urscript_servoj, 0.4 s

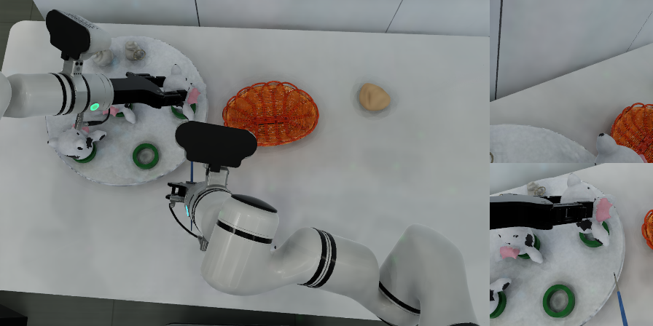R joints 61 129 -114 -93 -160 -95 260, 330 83 174, 38 26 -89, -4 -95 -30, 3. L joints -44 -102 78 48 111 70 -141, 507 130 167, 38 -60 -71, -62 -73 29, 47. Camera 148 -3 925, 29 0 -96, 1 -100 0
servoj([1.0677, 2.2573, -1.9950, -1.6171, -2.7853, -1.6559, 4.5305]) # right
rq_move(244) # right
servoj([-0.7711, -1.7716, 1.3569, 0.8410, 1.9375, 1.2170, -2.4612]) # left
rq_move(63) # left

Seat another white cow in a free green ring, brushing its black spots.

servoj([1.2938, 2.2411, -1.9604, -1.3072, -2.7004, -1.4883, 4.6303]) # right
rq_move(255) # right
servoj([-0.7759, -1.7902, 1.3502, 0.7723, 1.9254, 1.1844, -2.4035]) # left
rq_move(247) # left
